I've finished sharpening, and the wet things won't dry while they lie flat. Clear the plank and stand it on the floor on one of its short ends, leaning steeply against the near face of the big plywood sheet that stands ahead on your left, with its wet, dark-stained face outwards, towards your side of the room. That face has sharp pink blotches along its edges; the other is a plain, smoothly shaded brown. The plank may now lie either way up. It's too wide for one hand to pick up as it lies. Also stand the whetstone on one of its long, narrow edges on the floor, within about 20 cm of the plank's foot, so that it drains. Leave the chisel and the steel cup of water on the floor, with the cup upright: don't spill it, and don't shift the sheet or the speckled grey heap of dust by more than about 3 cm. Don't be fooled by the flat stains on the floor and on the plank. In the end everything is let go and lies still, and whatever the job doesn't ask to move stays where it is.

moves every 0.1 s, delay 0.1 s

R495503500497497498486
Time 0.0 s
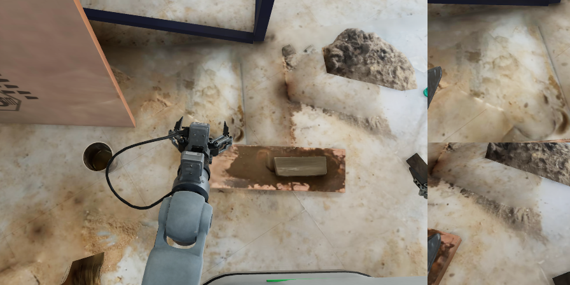C576 R628725296474557578595500531102e663630165 L491721322510554583599502487102e469669171

R490506500493493496486
R481507503489488493490
R475509503487485492500
R470509505486482491500
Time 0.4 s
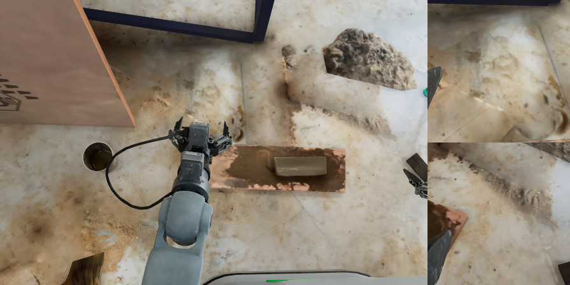C576 R622729295470571563589497545089e669630174 L491721322510554583599502487102e469669171

R469512504485481491500
R467511506488479491500
R466514505489478491500
R465516505490478491500e509515565
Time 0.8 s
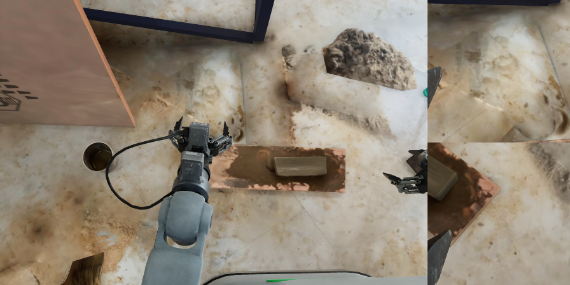C576 R609735295467587537572497570089e678633198 L491721322510554583599502487102e469669171

R463516507492477491500e508509574
R463518506495475492500
R464519505496474492500
R464520505496474492500e491492588
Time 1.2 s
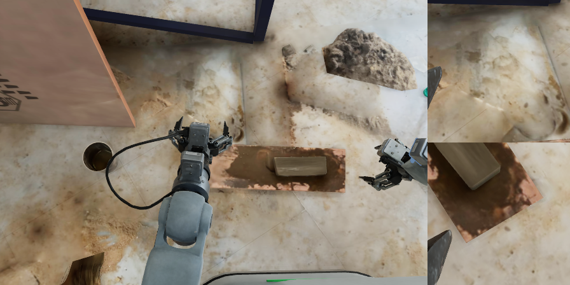C576 R594742296467593518545499589089e678636227 L491721322510554583599502487102e469669171

R464521506497472492500e480497584
R465521507498472492500e472505572
R468519507499476493500
R476515504499483495500
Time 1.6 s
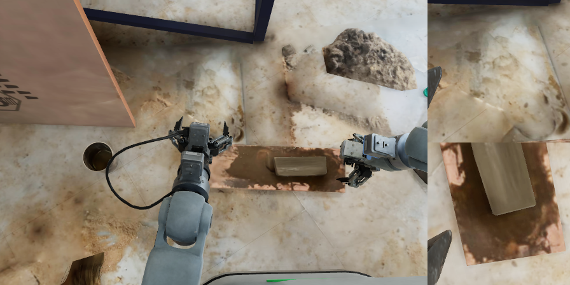C576 R578750298472596503508499600089e670637253 L491721322510554583599502487102e469669171

R482511503498487496500
R493506502499493497500
R498502503
R502501500
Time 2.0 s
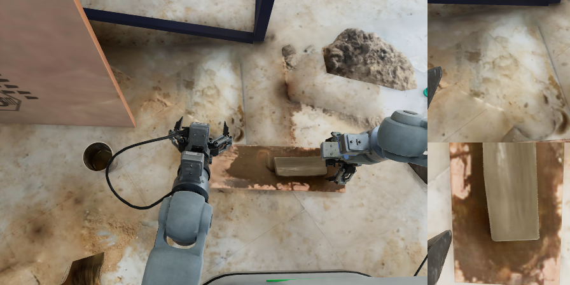C576 R574753298476597499496500600089e664639263 L491721322510554583599502487102e469669171

hold
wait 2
R498511502
R496521502
R493535500
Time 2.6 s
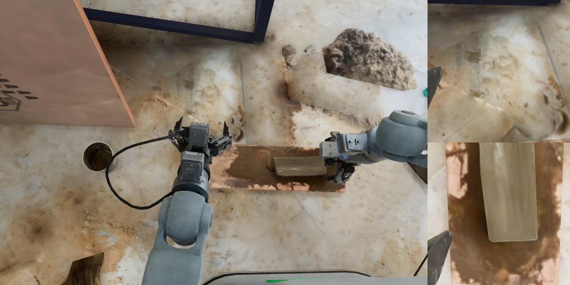C576 R573757299476597499496500600089e661641263 L491721322510554583599502487102e469669171

R492543500
R493538499
R496530499
R499516500
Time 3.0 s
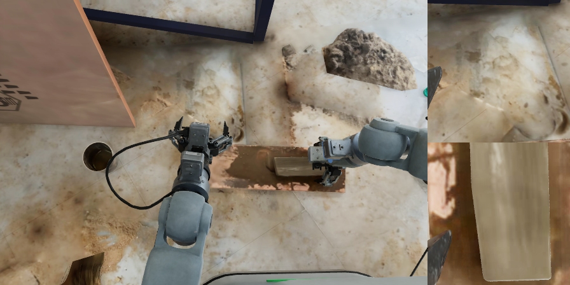C576 R569771300476597499496500600089e655648264 L491721322510554583599502487102e469669171

R500506499
hold
hold
hold
R499500500500500501460
